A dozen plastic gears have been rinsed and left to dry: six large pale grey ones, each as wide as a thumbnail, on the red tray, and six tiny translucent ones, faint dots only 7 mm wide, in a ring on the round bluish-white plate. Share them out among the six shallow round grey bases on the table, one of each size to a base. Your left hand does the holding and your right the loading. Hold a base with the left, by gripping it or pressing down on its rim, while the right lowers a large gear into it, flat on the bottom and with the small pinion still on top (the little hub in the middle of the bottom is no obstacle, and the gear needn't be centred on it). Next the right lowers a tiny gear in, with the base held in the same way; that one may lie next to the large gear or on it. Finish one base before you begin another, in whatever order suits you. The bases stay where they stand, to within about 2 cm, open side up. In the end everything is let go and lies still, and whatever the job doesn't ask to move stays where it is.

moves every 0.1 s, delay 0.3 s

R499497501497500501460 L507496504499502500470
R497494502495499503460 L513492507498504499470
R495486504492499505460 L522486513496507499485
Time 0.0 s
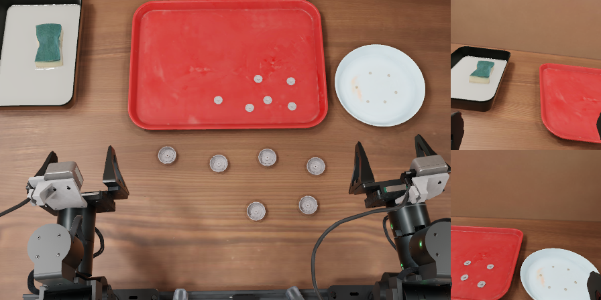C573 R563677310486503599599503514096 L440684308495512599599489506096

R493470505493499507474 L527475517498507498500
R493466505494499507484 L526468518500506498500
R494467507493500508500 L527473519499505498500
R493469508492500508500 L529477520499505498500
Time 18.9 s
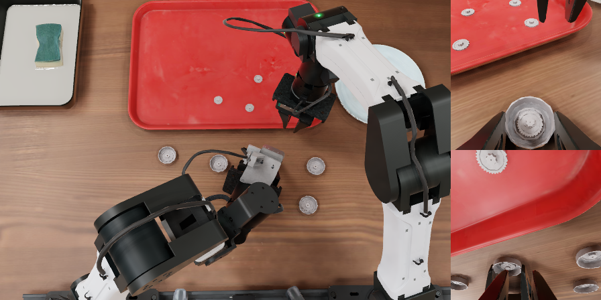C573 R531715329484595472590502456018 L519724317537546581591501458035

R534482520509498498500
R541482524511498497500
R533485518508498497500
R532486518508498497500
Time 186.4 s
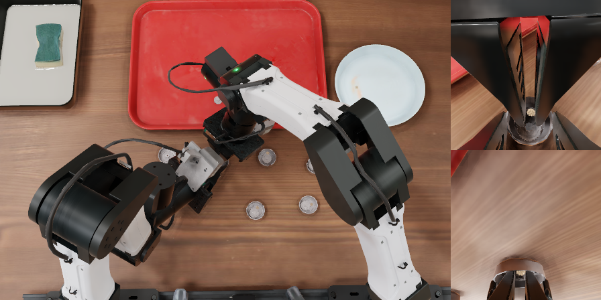C573 R496724315473592470570497428009 L495723314563545563570500429034

R505455526510500506500
R497461536511500504521 L501500500500500499532
R490468540510499500521 L501500500500500499532
R485475544510499498511 L500502500499500500516
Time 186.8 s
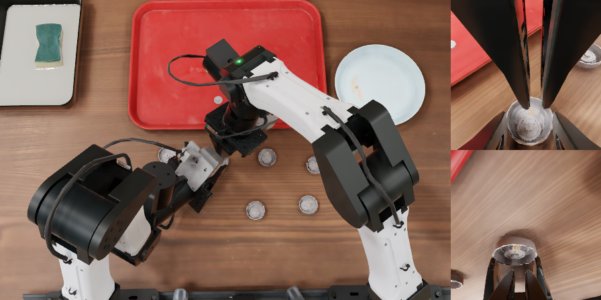C573 R497718316473592471569497428009 L495722315563545563570501429034

R485491543509497493500 L500503499
R485499542509496490500 L500503499
R485500539510496491500 L500503499
R491501533513491492500 L500493499
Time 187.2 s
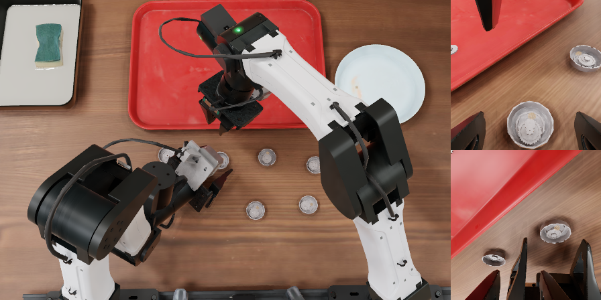C573 R494708328474594478569502428029 L495721315564543564570501429065

R497500528516487491500 L500482499
R505501524518484491500 L501468502
R510502521519482491500 L502464503503500498500
R514507516518481490500 L493467505
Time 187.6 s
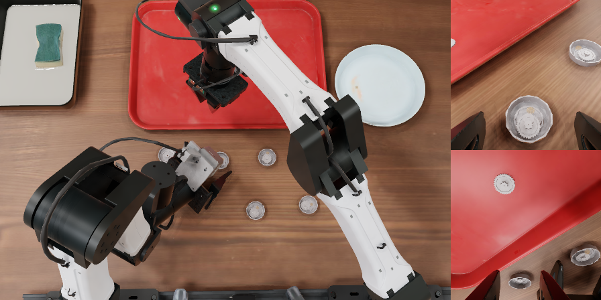C573 R490710339485598485572500431029 L495722314563546562570500429065

R517501512517480490500 L484469506
R512493511515483493500 L474478507
R508490510512487495500 L470485506503503498500
R505492507508491497500 L473494503501506499500
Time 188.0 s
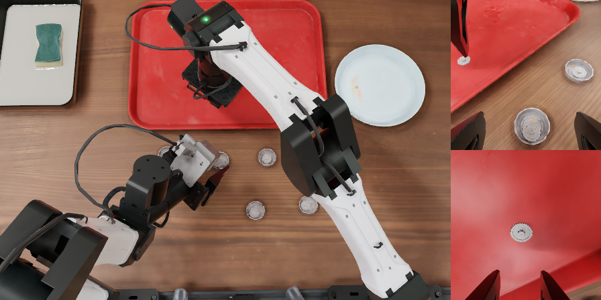C573 R493719344497600497582501443029 L492712314561547564572500431065

R503494505506494498500 L475500499501508499500
R501493504504495499500 L479501498502509499500
R499493503503496500500 L483502498502509499500
R498493503503497500500 L492503496501509499500
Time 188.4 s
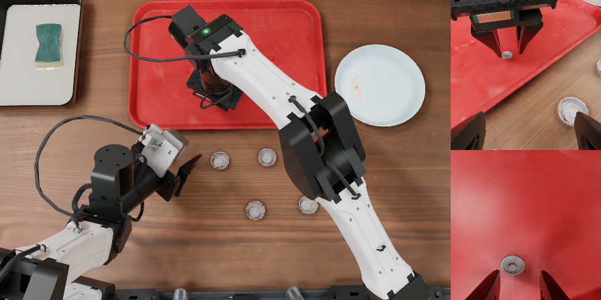C573 R496724346503600505588500453029 L479709318558546567576499435065

R498493502503498500500 L496506497501508499500
R498493502503498500500 L498507498501507499500
R499493501502498500500 L498509499501506499500
R499493501 L500507499501505499500
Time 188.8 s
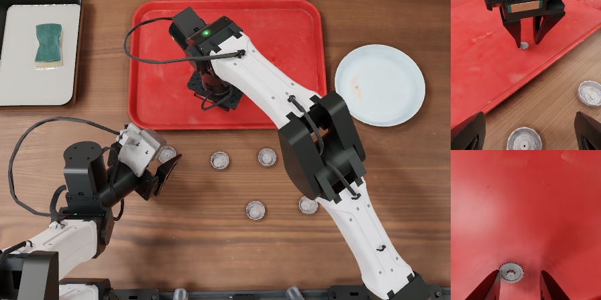C573 R496725347504600506589499455029 L471710318560545566575500433065

R499493501 L502507498500505499500
R499493501 L503508497499504498500
R499493501 L503510497499504498500
R499493501 L503511496499503498500
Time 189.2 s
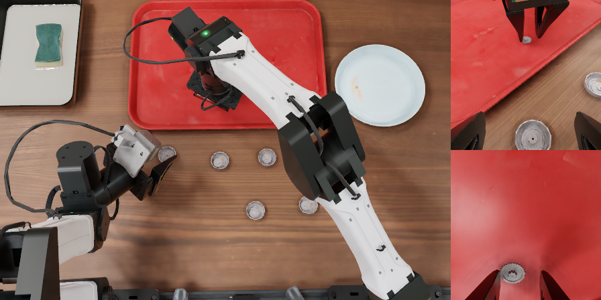C573 R496725347504600507589500455029 L469712319561545566573501432065

R499493501 L504512495498503499500
R499493501 L504510493497503499500
R499493501 L504509492497503499500
R499493501 L504506493497503499500
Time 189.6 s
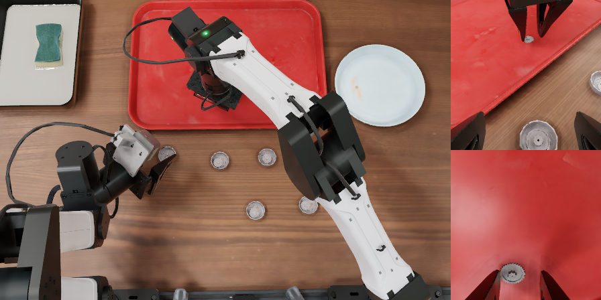C573 R496725347504600507589499455029 L468713320561543566573502431065

R498494501 L504507493497503498500
R499494500 L504506493497503498500
R499494501 L504506493498503498500
R499494501 L504505493498503499500
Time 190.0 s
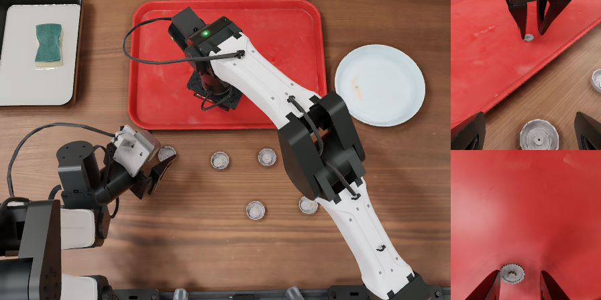C573 R496725347504600507590499456029 L468714320561543566572502431065

R499494501 L504506493497503499500
R499494501 L504506492497503499500
R499494501 L504505493497503499500
R499494501 L504504494498503498500
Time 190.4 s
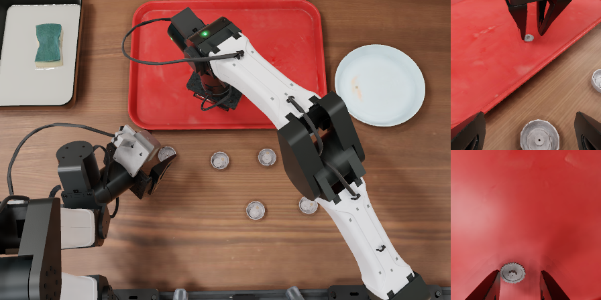C573 R496725347504600507590499456029 L468714320562543566572502431065

R499494501 L504503494498502498500
R499494501 L504503494498502498500
R499494501 L504504494498502498500
R499494501 L504504494498502499500
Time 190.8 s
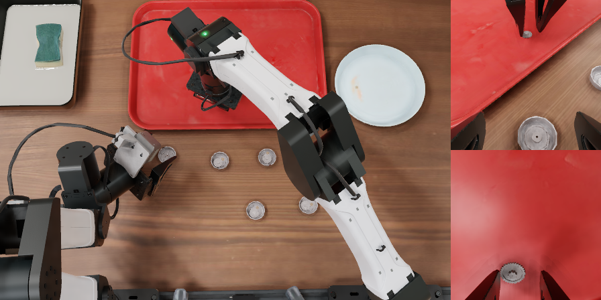C573 R496725347504600507590499456029 L468715320562544565572502431065

R499494501 L504505493497503499500
R499494501 L504505493497502499500
R499494501 L504504494498502498500
R499494501 L504503495498502498500
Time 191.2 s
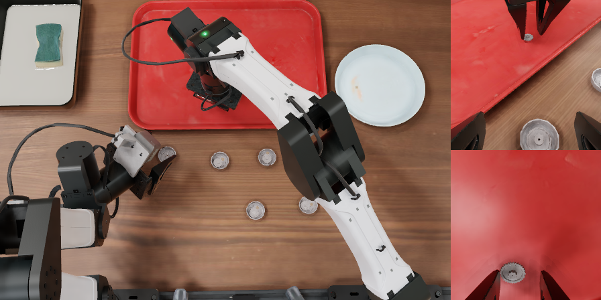C573 R496725347504600507590499456029 L468715320562543566572502431065

R499494501 L504504494498502498500
R499494501 L504505493497502499500
R499494501 L504505493497502498500
R499494501 L504506493497502498500
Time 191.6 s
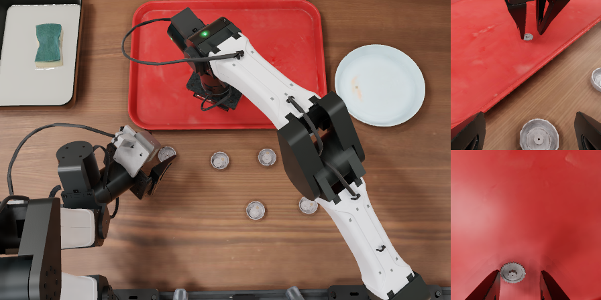C573 R496725347504600507590499456029 L468714320562543566572502431065

R499494501 L504505493497503498500
R499494502 L504506493497502498500
R499494501 L505506493497502498500
R499494501 L505506493496502498500
R499494501 L505507492496502499500
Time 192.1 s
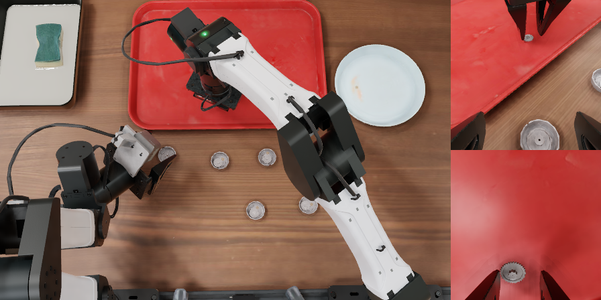C573 R496725347504600507590499456029 L468714320562543566572503431065

R499494501 L504507492496502499500
R499494501 L504506492496502499500
R499494501 L504506493497502499500
R499494502 L504504494498502499500
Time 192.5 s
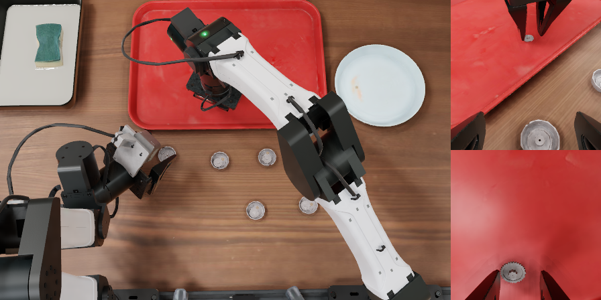C573 R496725347504600507590499456029 L468714320562543566572503431065

R499494501 L504504494498502498500
R499494502 L504504494498502498500
R499494502 L504505493497502499500
R499494502 L504506493497502499500
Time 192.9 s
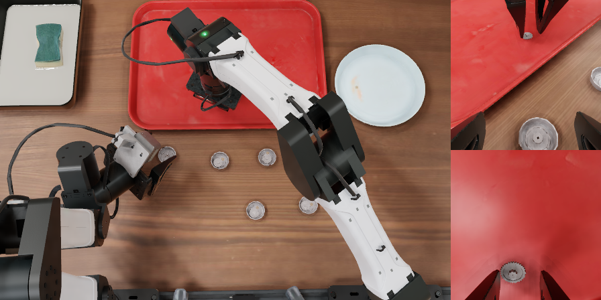C573 R496725347504600507590499456029 L468715320562543566572502431065

R499494502 L504506493497502499500
R499494502 L504505493497502498500
R499494502 L504505493497502498500
R496495502501500503500 L504506495497502498500
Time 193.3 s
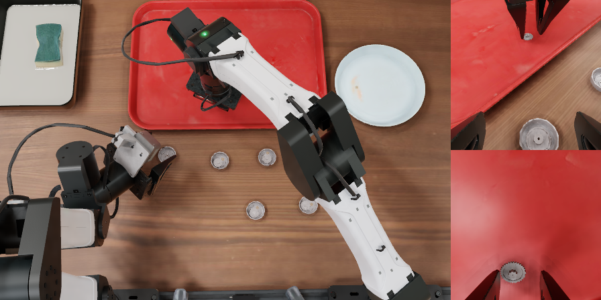C573 R496725347504600507590499456029 L468715320562543566572502431065

R493496502501500505500 L504507496497502499500
R491496501500500506500 L504508497497502499500
R493499499499500505500 L504508498497502499500
R495503497497500503500 L503508498498502499500
R497505497497500502500 L504506498498502499500
R498506497497500501500 L504504498498502499500
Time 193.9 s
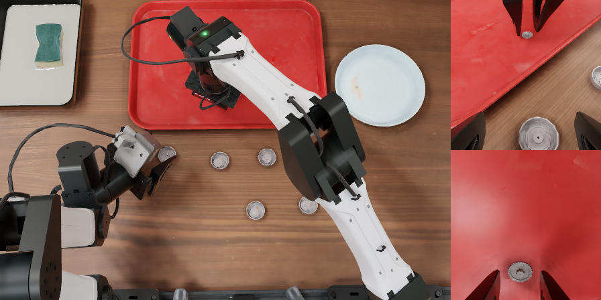C573 R495724348503600509590501456029 L468715320562544565572502431065

R498508497 L504503498498502499500
R498510497 L504503498498502499500
R499512496497500501500 L504503498499502499500
R500513495496500500500 L504503498499502499500
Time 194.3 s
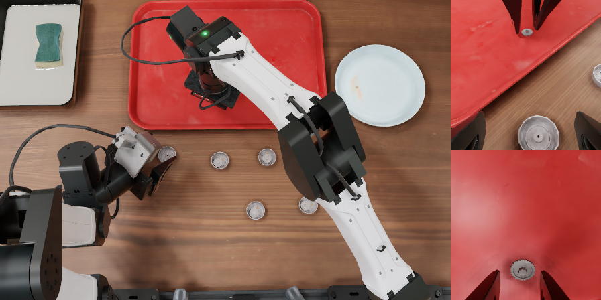C573 R494724348501600508590502456029 L468716320562544565572501431065

R500515495496500500500 L504504498498502499500
R501517494495500499500 L504505497498502498500
R501519494495500499500 L504504497498502498500
R501520494495500499500 L504504497497502499500
R501522494495500499500 L504504496497502499500
R502524493494500498500 L504503497498502499500
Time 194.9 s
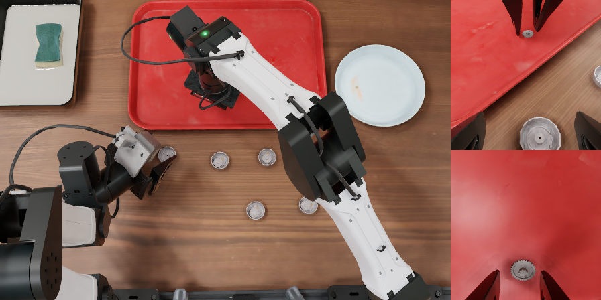C573 R494724348501600508590502456029 L468716320562543566572502431065

R502525492494500498500 L503501498
R502527492494500498500 L503501498
R502525493494500498500 L504501498
R502525492494500498500 L504501499
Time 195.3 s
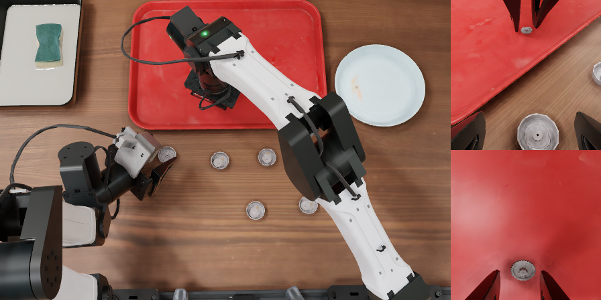C573 R494724348501600508590502456029 L468717320562544565572501431065

R502524493494500498500 L504501498
R502523493494500499500 L503501498
R501522494495500499500 L503501498
R501522494495500499500 L504501498
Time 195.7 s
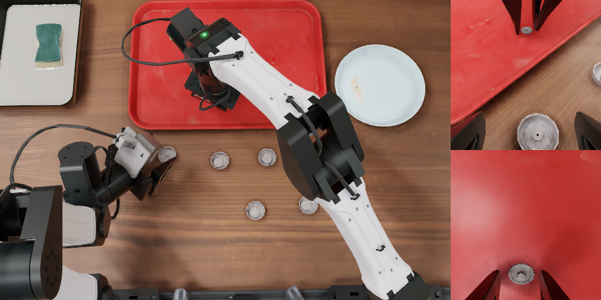C573 R494725348502600507590501456029 L468717320562544565572501431065

R502522493494500499500 L504501499
R502521493494500499500 L504501498
R502522493495500499500 L503501498
R502522494495500499500 L503501498
R502522493495500498500 L504501499
R502521493495500498500 L504501498
R502521493495500498500 L504501498
R502521494495500498500 L504501498
R502521493495500499500 L503501498
R500500500500500500500 L500500500500500500500
R500500500
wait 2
R500502501 L502500497
R500503500 L503501495499501500500
R500503500500500500483 L503501494498502500500
R500503499499500500483 L503502494497502500500
R500503499499500500491 L503502496498503500500
R500503499 L503502498499503500500
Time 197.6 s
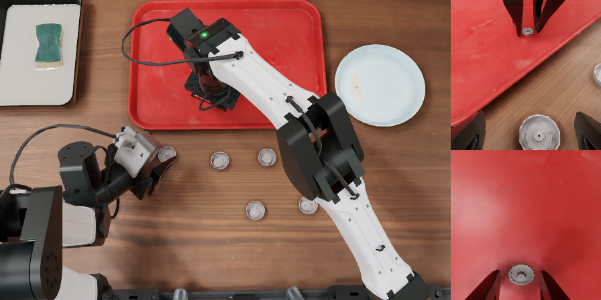C573 R494725347502600507590501457029 L468717320562544565572501431065

R500503500 L503503499
R500503500 L503505500
R498488502502500502506 L503507499
R496474505505500504500 L503509498
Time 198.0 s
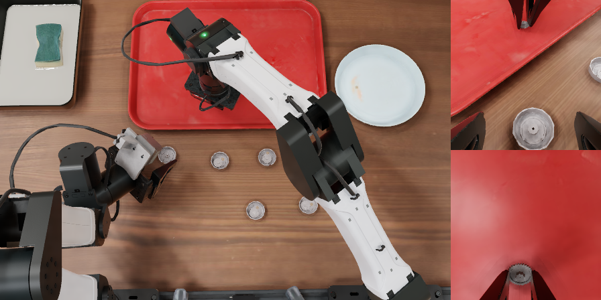C573 R494725347502600507590501457017 L468718319562547563572499431065

R495468506506500505500 L503507498
R494458500504502506500 L503508497498502499500
R494457491501503507500 L503508497
R493469492500503506500 L503507497
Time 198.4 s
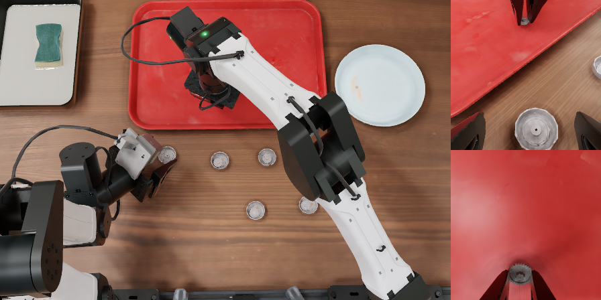C573 R494723348500600509590503457017 L468719319562546564572500430065

R484477485495507509500 L503508496498502499500
R479484475489511511500 L503509497
R472490469485514514500 L503510496
R468492467483516515500 L503510496498502499500
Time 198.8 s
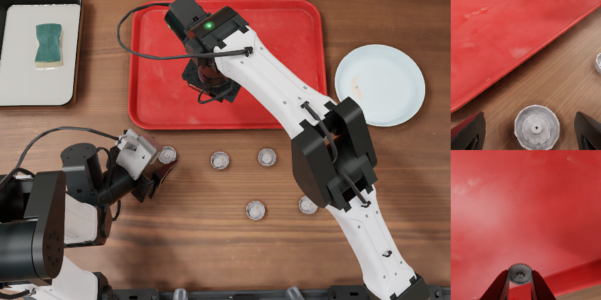C573 R493712347497599512590508456017 L468720319562546564572500430065

R466494466482517515500 L503509496
R465496465481517515500 L503509495499502499500
R466503465482516513500 L503507495498502499500
R470509466482514510500 L503506494497502499500
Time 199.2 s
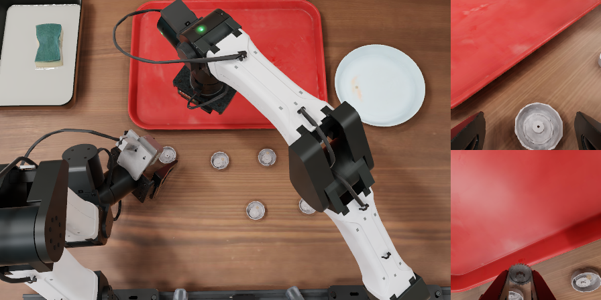C573 R487710337489599499584508446017 L468722320562546564572500430065

R476512469484512508500 L503505494498502499500
R484509478488509506500 L503504495498502499500
R489511482490507503500 L503504495498502499500
R490509487492505502500 L503504494498502499500
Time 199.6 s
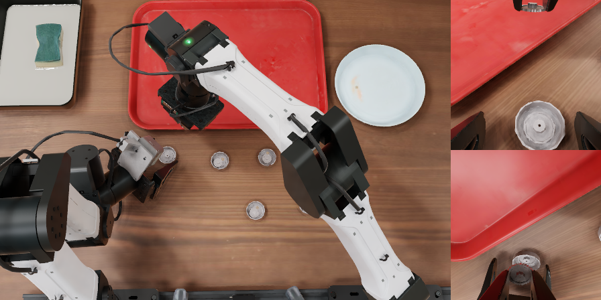C573 R478711328478597487575509435017 L468723320562546564572500430065

R490511487493504502500 L503504495498502499500
R491513488493504501500 L503504494498502499500
R494515489493503500500 L503504494498502499500
R495517490493503499500 L503504494498502499500
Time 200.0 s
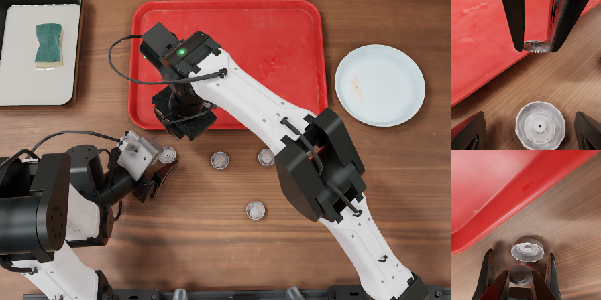C573 R474713324474595482572506430017 L468723320562546564572501430065

R496520491494502499500 L503504495498502499500
R495522491494502499500 L503504494498502499500
R496524490493502498500 L503504495498502499500
R499524490493502497500 L503504495498502499500
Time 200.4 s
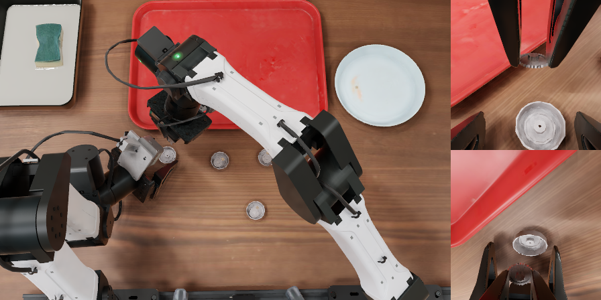C573 R472713322473594482571506430017 L468723320562546564572501430065

R500524492493502497500 L503504495498502499500
R501522493493502498500 L503504495498502499500
R501521494494502498500 L502504495
R501521494494502498500 L502503496498502499465
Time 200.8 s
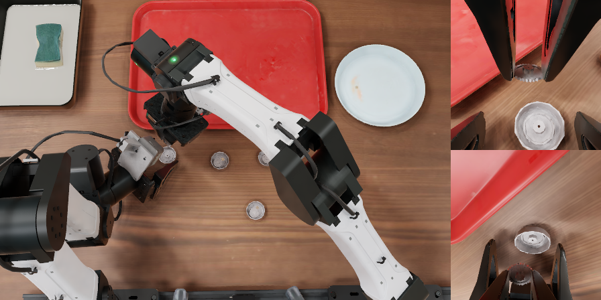C573 R471714322473594482571507430017 L468723320562546564572501430065

R501521494494502498500 L501502497499501500465
R501521494494502498500 L500501499500500500484
R501521493494502498500
R502519493494502498500
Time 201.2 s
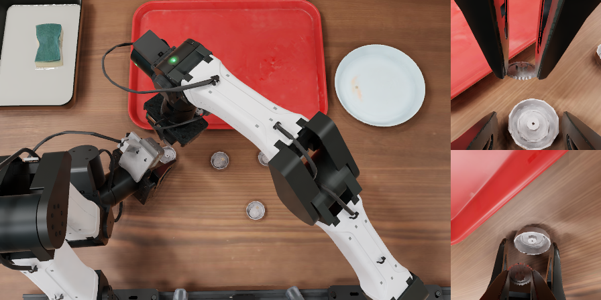C573 R470714321473594481571507430017 L469724319563546562571499429041

R501512495496501499500
R500506497 L500501499499500500506
R500505498
R500505498
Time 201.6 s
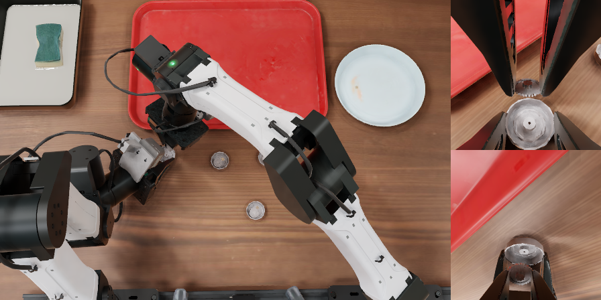C573 R471718320474594479570503429017 L469724319563546562570499429035

R500504498
R500504498
R500504498
R500504498
R500504498
R500504498
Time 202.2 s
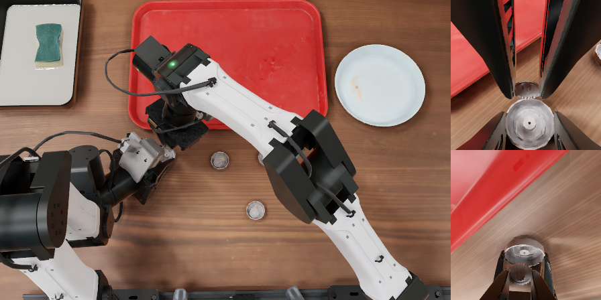C573 R471718320474594478570503428017 L469724319564546562570499429035

R500504498
R500504498
R500504499
R501504499
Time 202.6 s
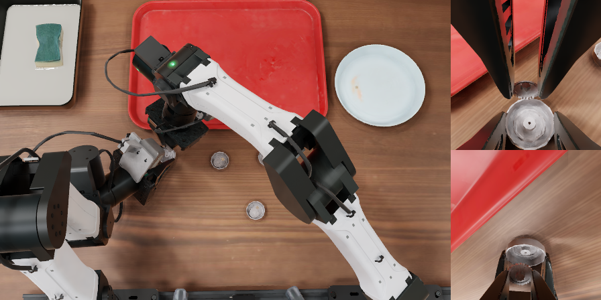C573 R471718320474594478570503428017 L469724318564546562570499429035

R501504499
R501504499
R501503499
R501504499
R501503499
R500503499
R500503499
R500503500
R500503500
R500503500
R500503500
R500502500
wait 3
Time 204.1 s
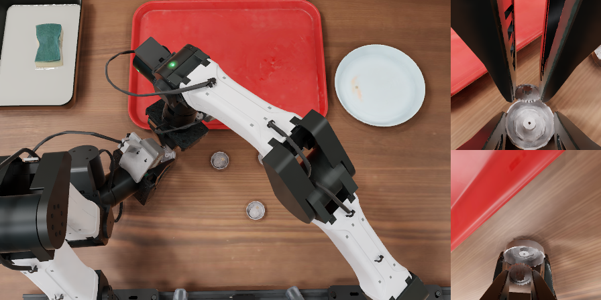C573 R471719320474594477570502428017 L469724318564546562570498429035

hold
R498501500499500501500
R496502499498500502500
R495504498497500502500
R494504497496500503500
R494500499498500503500
R494499501499500503500
